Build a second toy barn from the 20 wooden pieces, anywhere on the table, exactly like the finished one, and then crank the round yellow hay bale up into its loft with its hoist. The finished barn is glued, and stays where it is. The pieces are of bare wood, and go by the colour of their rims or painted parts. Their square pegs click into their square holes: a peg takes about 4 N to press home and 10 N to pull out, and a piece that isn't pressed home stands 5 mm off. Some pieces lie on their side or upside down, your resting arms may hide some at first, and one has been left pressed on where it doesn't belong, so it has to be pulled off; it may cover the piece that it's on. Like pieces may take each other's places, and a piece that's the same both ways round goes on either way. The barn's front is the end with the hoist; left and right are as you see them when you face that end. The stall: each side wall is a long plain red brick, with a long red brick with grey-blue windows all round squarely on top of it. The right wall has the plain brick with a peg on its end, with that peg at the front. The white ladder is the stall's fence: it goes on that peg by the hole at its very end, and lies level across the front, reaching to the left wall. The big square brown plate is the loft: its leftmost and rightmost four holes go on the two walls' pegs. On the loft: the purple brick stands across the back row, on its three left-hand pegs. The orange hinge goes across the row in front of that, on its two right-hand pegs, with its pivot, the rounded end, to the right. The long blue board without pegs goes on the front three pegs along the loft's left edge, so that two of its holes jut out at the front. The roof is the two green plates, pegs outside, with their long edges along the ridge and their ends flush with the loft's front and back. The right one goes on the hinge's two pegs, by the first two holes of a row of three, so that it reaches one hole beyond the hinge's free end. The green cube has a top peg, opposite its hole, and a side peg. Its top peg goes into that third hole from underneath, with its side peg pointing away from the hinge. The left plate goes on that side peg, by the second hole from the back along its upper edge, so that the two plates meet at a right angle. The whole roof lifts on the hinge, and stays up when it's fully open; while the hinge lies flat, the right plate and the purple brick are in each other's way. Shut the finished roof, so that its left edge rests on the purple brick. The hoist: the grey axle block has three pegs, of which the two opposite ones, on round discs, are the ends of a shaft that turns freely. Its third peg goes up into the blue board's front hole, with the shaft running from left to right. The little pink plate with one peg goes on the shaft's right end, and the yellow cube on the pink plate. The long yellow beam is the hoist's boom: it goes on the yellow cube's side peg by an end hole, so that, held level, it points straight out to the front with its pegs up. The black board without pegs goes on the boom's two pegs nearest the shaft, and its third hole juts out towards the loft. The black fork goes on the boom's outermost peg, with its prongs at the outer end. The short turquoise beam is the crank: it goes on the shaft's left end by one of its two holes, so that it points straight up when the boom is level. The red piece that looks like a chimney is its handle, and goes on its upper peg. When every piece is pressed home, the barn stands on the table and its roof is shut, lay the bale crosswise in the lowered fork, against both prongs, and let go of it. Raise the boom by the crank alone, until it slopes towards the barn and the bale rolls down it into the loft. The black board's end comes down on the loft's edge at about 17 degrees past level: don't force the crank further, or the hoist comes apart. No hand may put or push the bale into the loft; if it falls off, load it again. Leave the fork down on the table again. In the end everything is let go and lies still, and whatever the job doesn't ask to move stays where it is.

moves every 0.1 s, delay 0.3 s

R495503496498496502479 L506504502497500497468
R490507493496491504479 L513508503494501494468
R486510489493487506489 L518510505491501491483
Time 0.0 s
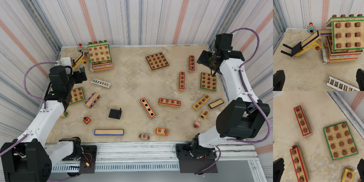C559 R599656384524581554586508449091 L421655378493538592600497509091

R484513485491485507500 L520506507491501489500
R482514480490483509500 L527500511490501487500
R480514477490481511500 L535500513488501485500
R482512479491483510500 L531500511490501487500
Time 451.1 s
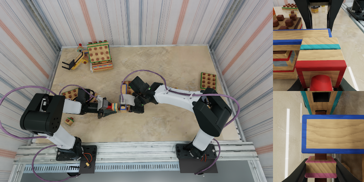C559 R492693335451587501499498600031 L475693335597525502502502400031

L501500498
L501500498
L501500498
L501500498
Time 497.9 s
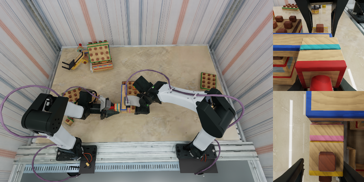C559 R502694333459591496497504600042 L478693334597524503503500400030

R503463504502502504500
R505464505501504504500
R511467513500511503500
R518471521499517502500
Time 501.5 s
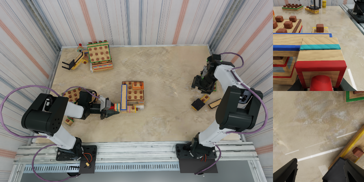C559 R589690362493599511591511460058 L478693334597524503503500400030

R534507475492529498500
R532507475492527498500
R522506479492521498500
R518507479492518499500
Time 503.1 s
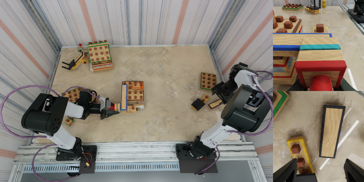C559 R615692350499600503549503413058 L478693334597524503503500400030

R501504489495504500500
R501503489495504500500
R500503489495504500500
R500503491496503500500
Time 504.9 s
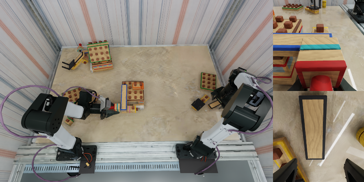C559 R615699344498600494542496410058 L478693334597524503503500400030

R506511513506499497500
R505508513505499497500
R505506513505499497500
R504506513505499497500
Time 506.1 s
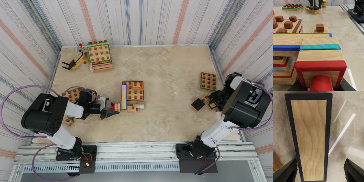C559 R615707344498600494542496409058 L478693334597524503503500400030

R504499511505499497500
R504499510504499498500
R502499507503499499460
R501499504502499499460
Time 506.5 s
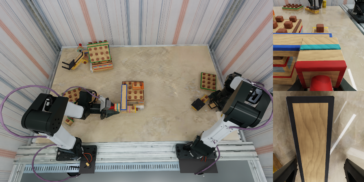C559 R616707345499600496542497409058 L478693334597524503503500400030

R500499503501499500460
R499499502501500500470
R499499501500500500470
R499499500500500500470
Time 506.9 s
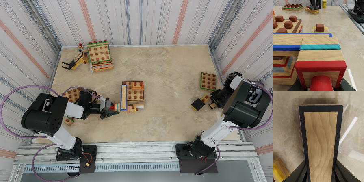C559 R617707347500600498542499409031 L478693334597524503503500400030

hold
hold
hold
hold
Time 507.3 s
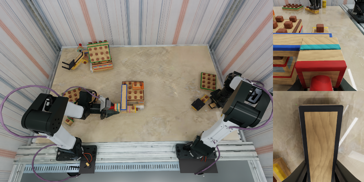C559 R616707347500600498543498410031 L478693334597524503503500400030

R499492498
R498484496499500501490
R497480498
R496476501499499501490
R493474509500497500490
R489473513501495500490
R481472516500493501490
R477470518499492502490
R472468520499491502490
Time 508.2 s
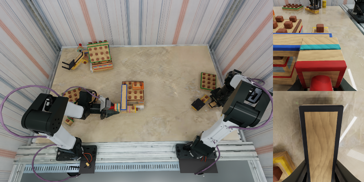C559 R614703349500600497546498411031 L478693334597524503503500400030

R471471519498491502490
R472476514497492503490
R480484506496495503490
R484489503496496503490
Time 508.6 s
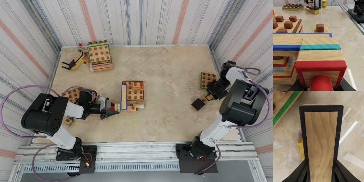C559 R607695358501600500556499417031 L478693334597524503503500400030

R485492502496497503490
R485492505497496503490
R487491507498497502490
R491494504498498502490
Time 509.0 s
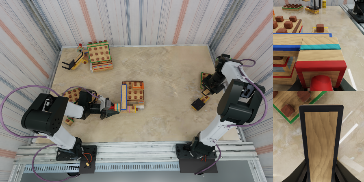C559 R602691361501600500561499421031 L478693334597524503503500400030

R493498502498499502490
R494502501498499502490
R495503502
R495505501498500502490
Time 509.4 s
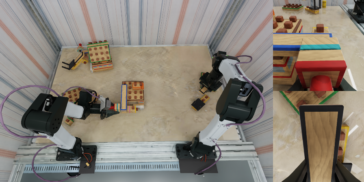C559 R599689364501600501564500423031 L478693334597524503503500400030

R496508500498500502490
R497507500
R497507500
R497507500
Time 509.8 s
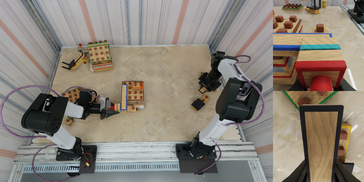C559 R598690364501600500564500423031 L478693334597524503503500400030

R497506500
R497506500
R497506500
R498505500
R498503500
R498501501
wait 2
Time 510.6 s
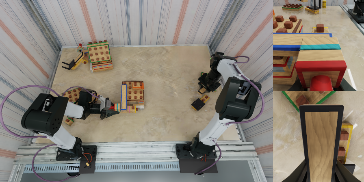C559 R598692363500600498564498423031 L478693334597524503503499400030

hold
hold
hold
R509500491
R517500484501500499490
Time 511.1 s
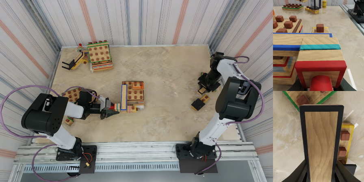C559 R598692364500600499564499423031 L478693334597524503503499400030

R518498482
R519498486504499498490
R515496494507498497490
R512496497507498497490
R511494500507498497490
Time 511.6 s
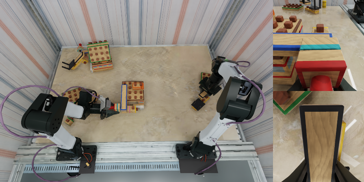C559 R601696358498600494562497422031 L478693334597524503503499400030

R510493502506498497490
R508493502505499497490
R506495501505499498490
R506494501504499498490
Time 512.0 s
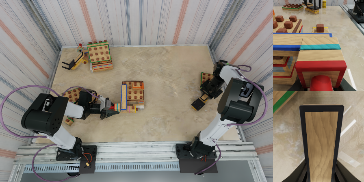C559 R602699356498600495562498422031 L478693334597524503503499400030

R506495500504499498490
R505497499503499498490
R505498498502499498490
R505498498
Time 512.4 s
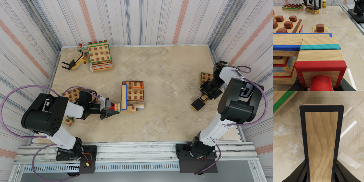C559 R602700356498600496562498422031 L478693334597524503503499400030

R505498498
R505498498
R505498498
R505498498
R505498498
R505498498
R505498498
R505498498
R505499498502498499490
R505499498502499499490
R504499498
R504499498
R504499497
R504499497
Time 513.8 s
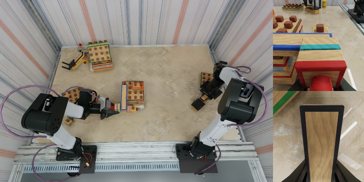C559 R602700356499600497562499422031 L478693334597524503503499400030

R504499497
R504499497
R505499497
R506499497502498498490
R507498496502498498490
R507498496502498498490
R507498497502498498490
R507498497
R507498497
R507498497
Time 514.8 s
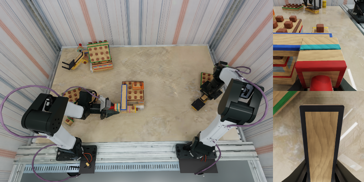C559 R602700356499600498563499422031 L478693334597524503503499400030

R507498496
R507498496
R507498496
R507498496
R508497496
R508497496
R508497496
R508498496
R508498497
R508497497
R508497496
R508498496
R508497497
R508497497
R508498496
R508497497
R508497497
R508498496
R508497497
R508497497
R508498496
R508498497
R508498497
R508497496
R508497496501499499490
R508497496
R508497497
R508498497
R508498497
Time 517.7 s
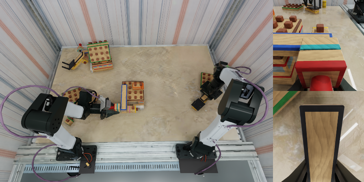C559 R602700356498600499563500422031 L478693334597524503503499400030

R508498497
R508498497
R508498497
R508498497
R508498497
R508498497501499498490
R508497497501499498490
R508498497501499498490
R508498497501499498490
R508497497501499498490
R508498497501499498490
R508498497501499498490
R508498497501499497490
R508498497501499497490
R508498496
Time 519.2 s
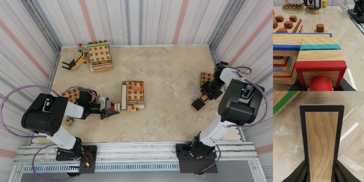C559 R602700356498600499564501423031 L478693334597524503503499400030

R508498496
R508498497
R508498497
R508498497
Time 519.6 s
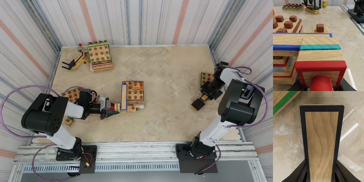C559 R602700356498600500564501423031 L478693334597524503503499400030

R508498497
R507498497
R507498497
R506498498
R505498498
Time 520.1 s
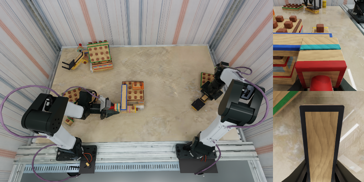C559 R603700356498600500564502424031 L478693334597524503503499400030

R504497498
R502497499
R501496501
R500496502
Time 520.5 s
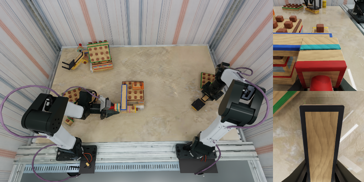C559 R604701355499600500564500423031 L478693334597524503503499400030

R500496502
R499496502
R499496502
R499496502
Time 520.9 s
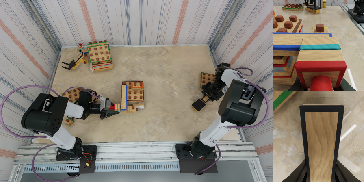C559 R605701355500600500564499423031 L478693334597524503503499400030

R500496502
R500497501
R500497501
R500498501
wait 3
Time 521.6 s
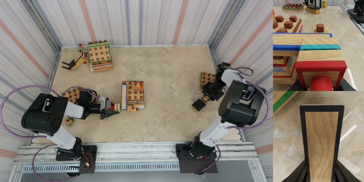C559 R605700355501600500564500423031 L478693334597524503503499400030

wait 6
R498500499
hold
hold
hold
hold
hold
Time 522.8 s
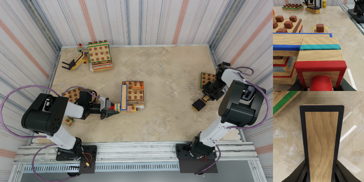C559 R605700355501600500564500423031 L478693334597524503503499400030

R498501501500500502490
R496501502
R496501502
R496502502
R496502501
R496502501
R496502501
R496502501
R496502501
R497502501
R498502501
R499502500
R499502500
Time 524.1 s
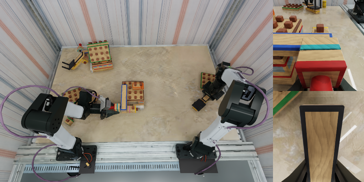C559 R604700356500600500564500423031 L478693334597524503503499400030

R500502499
R500502499
R500502499
R500502499
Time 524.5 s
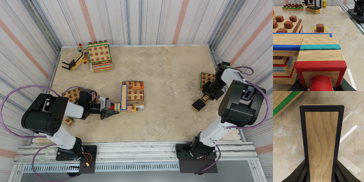C559 R604700356499600500564501423031 L478693334597524503503499400030

R500502499
R500502500
R500502500
R500502499
R500502499
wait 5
R500502500499501500490
R500503500
R500502500
hold
hold
hold
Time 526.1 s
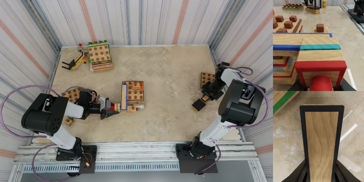C559 R604700356499600500564500423031 L478693334597524503503499400030

R500502501
R500503500
R500503500
R500503500
R500503500
R500503501
R500503500
R500503500
R500503500
R500503501
R500503500
R499503501
R499503501
R499503501
R498503501
R498503502
R498503501
R498503501
R499503501
R499503501
R499503501
R498503501
R498503501
R499503501
R499503501
R498503500
R498503500
R498503500
R498503500
R498503500
R498503500
R498503500
R498503500
R498503500
R498503500
R498500500
R499497499
R500495499
R500494500
R500494500
R500495501
R500496501
R500496501
R500496501
R500496501
R500496501
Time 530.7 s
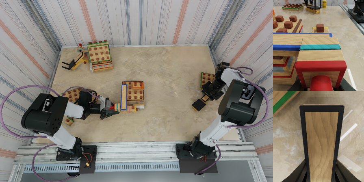C559 R604700356499600499563500423031 L478693334597524503503499400030

R500496501
R500496500
R500496500
R500497499
R500497499
R500497499
R501497500
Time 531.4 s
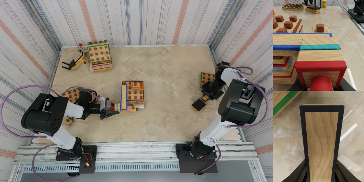C559 R604700356499600499563500423031 L478693334597524503503499400030

R501497500
R501498501
R501498500
R501498500
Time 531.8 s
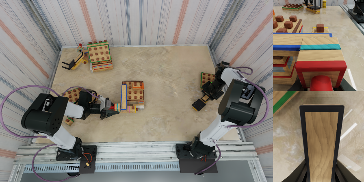C559 R604700356499600499563500423031 L478693334597524503503499400030

R501498500
hold
hold
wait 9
R495494503499501500490
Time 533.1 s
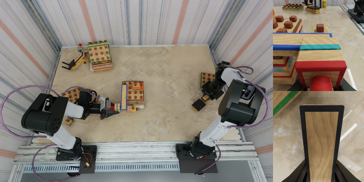C559 R604699356499600499563500423031 L478693334597524503503499400030

R490487506497502500490
R487484511
R487487512499502500490
R489494507497502500490
R493500502496503501490
R495500504497502501490
R495502505497502501490
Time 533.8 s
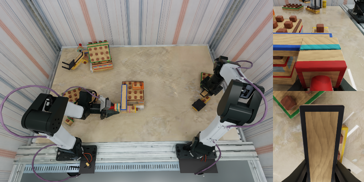C559 R601694360500600501564501424031 L478693334597524503503499400030

R494504505497502501490
R493504506497502501490
R494506506497501501490
R495507505496501501490
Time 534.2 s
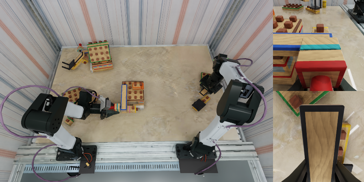C559 R599691362500600502564502423031 L478693334597524503503500400030

R496509504496502501490
R497511502495502501490
R498512500495502501490
R498512500495502501490
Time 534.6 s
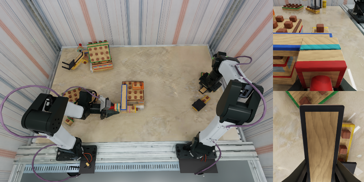C559 R598689363500600503565502424031 L478693334597524503503500400030

R498512500495502501490
R498512500495502501490
R498510500496501501490
R499506500
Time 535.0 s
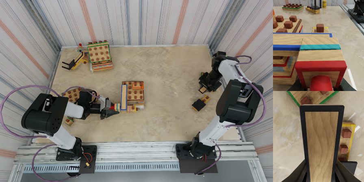C559 R598689363500600502564502423031 L478693334597524503503500400030

hold
hold
hold
hold
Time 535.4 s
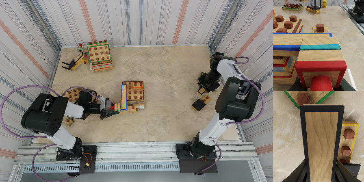C559 R597692364499600499564500423031 L478693334597524503503500400030

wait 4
R511500491501499499490
R519500483
R520500480501498498490
R520503480502499498490
R516502486505498497490
R515502491506498496490
